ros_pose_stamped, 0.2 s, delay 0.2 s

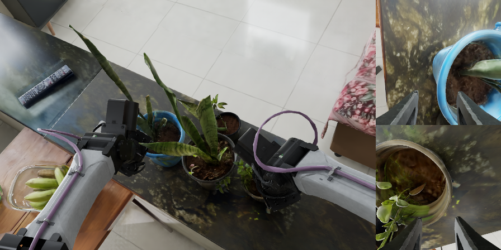R 261 -19 114, 16 10 -98, -89 -43 -18, 30. L 341 305 158, 41 13 -90, 82 -48 30, 35. Camera -37 6 947, 49 19 -85, 8 -98 -17
right_pose: {position: {x: 0.2606, y: -0.0187, z: 0.1138}, orientation: {x: -0.844, y: 0.529, z: -0.039, w: 0.085}}
right_gripper: {position: 0.0301}
left_pose: {position: {x: 0.3407, y: 0.3046, z: 0.1581}, orientation: {x: 0.832, y: 0.508, z: 0.215, w: 0.051}}
left_gripper: {position: 0.0353}

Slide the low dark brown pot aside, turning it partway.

right_pose: {position: {x: 0.2575, y: -0.0245, z: 0.1107}, orientation: {x: -0.845, y: 0.529, z: -0.042, w: 0.072}}
right_gripper: {position: 0.0289}
left_pose: {position: {x: 0.3410, y: 0.3045, z: 0.1591}, orientation: {x: 0.832, y: 0.508, z: 0.216, w: 0.052}}
